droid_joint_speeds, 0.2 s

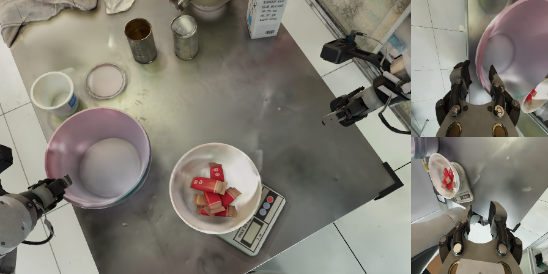R joints -59 3 68 -110 29 9 71, 356 -326 174, 18 49 -86, 16 -87 -46, 37. L joints 44 -46 -55 -99 21 38 -70, 508 220 96, 42 -25 -87, 7 -95 30, 39. Camera 237 18 796, 30 -16 -94, -47 -88 0

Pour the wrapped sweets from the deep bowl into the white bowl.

[0.00, 0.00, 0.00, 0.00, 0.00, 0.00, 0.00, 0.68, 0.19, 0.47, -0.34, -0.77, -0.14, 0.36, -0.10, 0.64]
